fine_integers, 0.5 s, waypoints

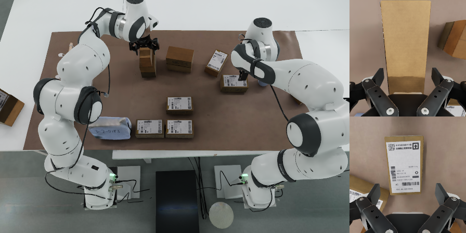R 497 -323 142, 0 0 -100, -100 6 0, 88. L 608 170 168, 0 0 -100, 2 -100 0, 88. Camera -140 10 1135, 37 1 -93, -1 -100 -1
49703,-32263,14229,21526,-22825,-44,8840,60837,17011,16765,-31388,-349,9,8795

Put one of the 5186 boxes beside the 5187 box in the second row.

49730,-32315,14117,21520,-22842,-24,8840,60792,17016,16755,-31388,-254,111,4845
